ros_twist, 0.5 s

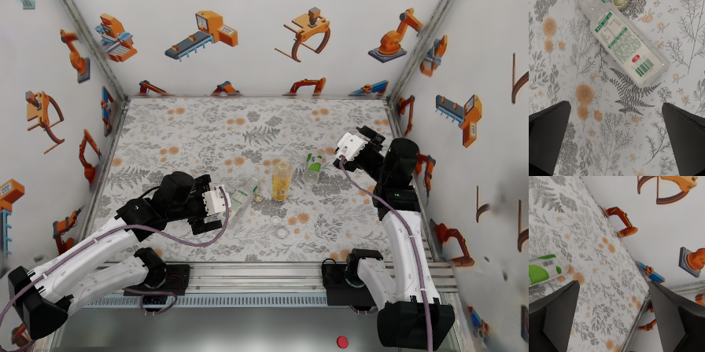R 318 -267 283, 86 47 -21, 47 -54 70, 73. L 181 137 144, 44 -58 -69, -90 -26 -35, 96. Camera -168 -19 944, 49 -1 -87, -1 -100 1

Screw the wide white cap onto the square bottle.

right_twist: {linear: {x: -0.019, y: 0.030, z: 0.099}, angular: {x: -0.29, y: -0.15, z: 0.37}}
right_gripper: {position: 0.067}
left_twist: {linear: {x: -0.027, y: -0.085, z: -0.018}, angular: {x: 0.30, y: 0.02, z: -0.41}}
left_gripper: {position: 0.091}
